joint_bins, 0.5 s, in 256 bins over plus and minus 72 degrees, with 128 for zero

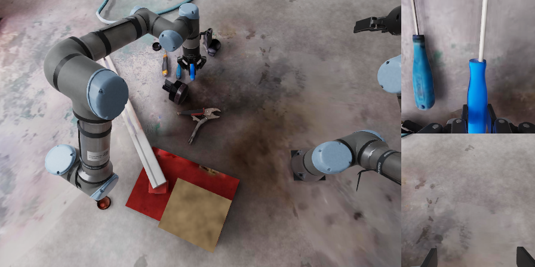R joints -71 -53 -110 -79 82 17, 372 -554 431, 48 2 -88, 0 -100 -2, 88. L joints -122 -125 -82 -75 82 329, 449 22 50, -26 0 -97, 1 -100 0, 24. Camera -143 -21 1060, 27 0 -96, -1 -100 -1

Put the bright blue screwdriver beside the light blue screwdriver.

128 128 128 128 128 128 255 128 128 128 128 128 128 0
